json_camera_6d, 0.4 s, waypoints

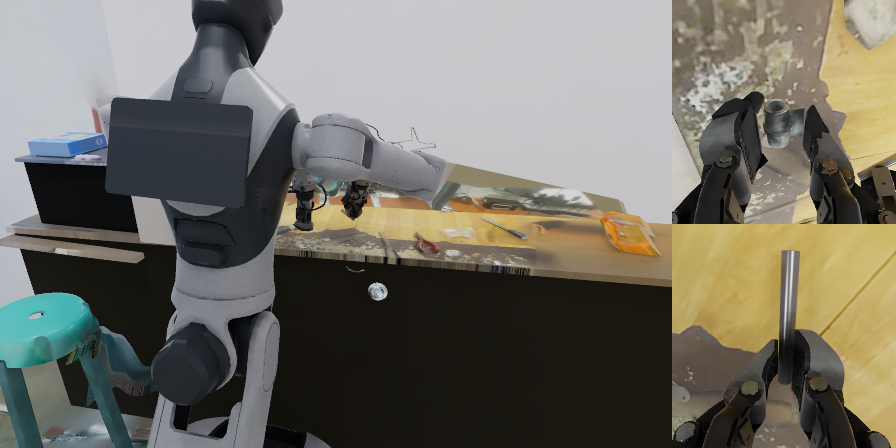R 50 -34 1451, -23 76 61, 90 -7 43, 10. L -100 2 1336, -3 80 60, 11 -59 80, 27. Camera 554, -1 -93 -37
{"right": {"position": [0.050, -0.034, 1.451], "rotation": [-0.368, -0.651, 0.664, 0.900, -0.071, 0.430], "gripper": 0.010}, "left": {"position": [-0.100, 0.002, 1.336], "rotation": [-0.993, -0.093, 0.073, 0.114, -0.591, 0.798], "gripper": 0.027}}

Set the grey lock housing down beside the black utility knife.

{"right": {"position": [0.052, -0.021, 1.455], "rotation": [-0.376, -0.638, 0.672, 0.902, -0.086, 0.423], "gripper": 0.000}, "left": {"position": [-0.108, 0.020, 1.340], "rotation": [-0.997, -0.073, -0.017, 0.027, -0.563, 0.826], "gripper": 0.000}}
